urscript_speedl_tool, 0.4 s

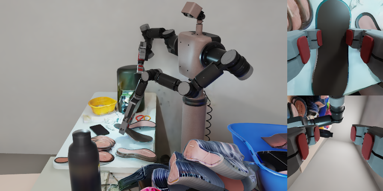R -16 449 1782, -2 12 -99, 11 -99 -12, 80. L -124 844 1680, -33 92 22, 36 -9 93, 47. Camera 889, 0 34 94, 100 0 0

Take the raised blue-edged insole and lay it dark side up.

speedl(in_tool([0.000, 0.000, 0.000, 0.00, 0.00, 0.00]), a=5) # right
rq_move(62) # right
speedl(in_tool([-0.015, -0.005, 0.035, 0.00, 0.00, 0.00]), a=5) # left
rq_move(143) # left
